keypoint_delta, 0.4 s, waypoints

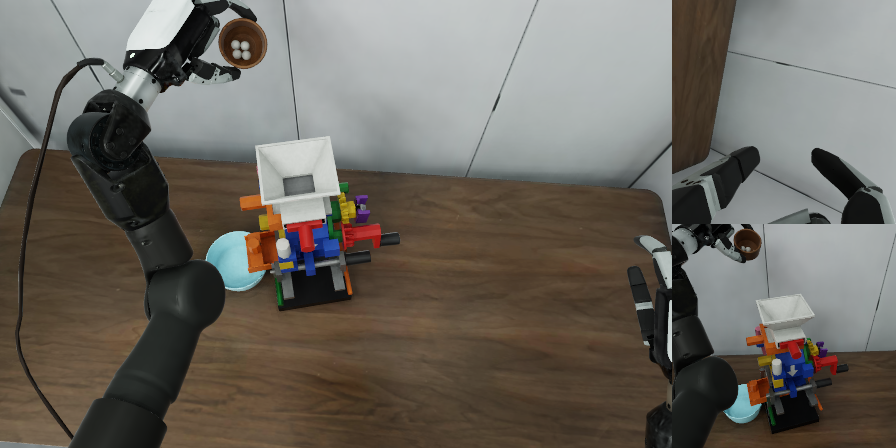R 375 630 260, -4 43 90, -21 -89 41, 39, tips -6 127 182, -7 184 178, -16 123 108, -30 128 112, -51 130 118. L -129 565 548, 74 64 20, 32 -59 74, 63, tips 52 119 170, 48 202 164, 39 129 100, 54 131 101, 76 130 103. Camera 1005, 0 90 44, 100 0 0

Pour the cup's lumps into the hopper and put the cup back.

R500500500501504498499495502t500500500i500500500m500500500 L552480477460568434472505508i500500500
